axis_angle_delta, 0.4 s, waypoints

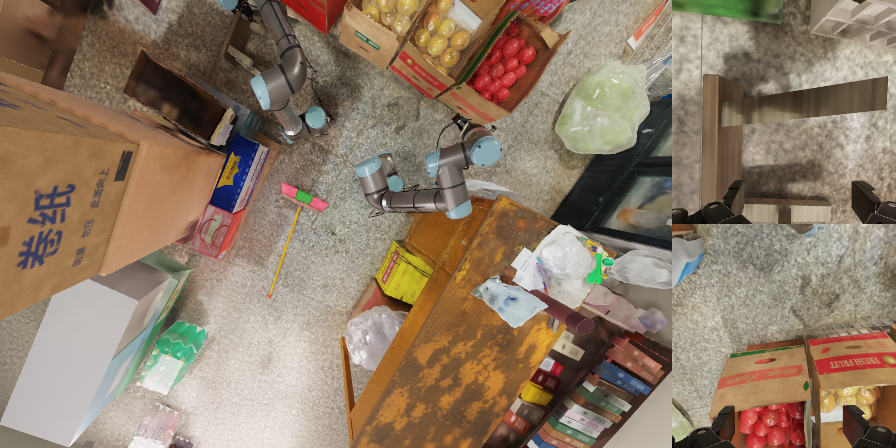R 261 -224 718, 48 -1 -88, 0 100 -1, 87. L 124 839 250, 2 -20 -98, 23 -95 20, 88. Camera -206 97 1644, -13 -18 -97, 64 -77 6

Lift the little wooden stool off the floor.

left position: -5.5 10.1 -8.2; rotation: -0.59 0.55 -0.59 4.5
